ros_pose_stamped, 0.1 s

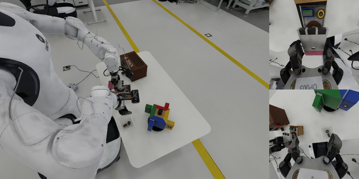R 403 -162 190, 57 15 -81, -24 -91 -34, 103. L 397 72 138, 0 -1 -100, -34 -94 0, 73. Camera 281 -559 865, 24 57 -78, 92 -39 0
right_pose: {position: {x: 0.4026, y: -0.1621, z: 0.1896}, orientation: {x: -0.937, y: 0.168, z: -0.279, w: 0.131}}
right_gripper: {position: 0.1034}
left_pose: {position: {x: 0.3970, y: 0.0724, z: 0.1381}, orientation: {x: 0.985, y: -0.170, z: 0.003, w: 0.003}}
left_gripper: {position: 0.0727}

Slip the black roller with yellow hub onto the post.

right_pose: {position: {x: 0.3901, y: -0.2143, z: 0.2032}, orientation: {x: -0.933, y: 0.052, z: -0.341, w: 0.099}}
right_gripper: {position: 0.1104}
left_pose: {position: {x: 0.3993, y: 0.0687, z: 0.1359}, orientation: {x: 0.985, y: -0.171, z: -0.003, w: 0.002}}
left_gripper: {position: 0.0661}
